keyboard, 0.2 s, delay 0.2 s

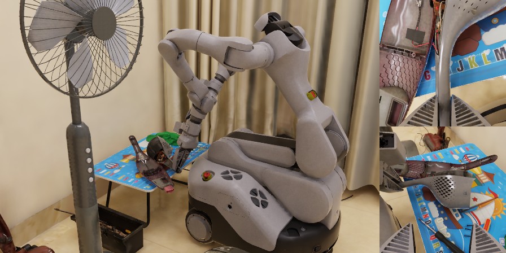R 17 677 1960, -54 74 -39, -59 0 81, 79. L -61 833 1720, -35 93 -7, 67 31 68, 15. Camera 875, 0 34 94, 100 0 0

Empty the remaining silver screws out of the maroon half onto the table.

L> d1 f5 s1 i1 j1 x15
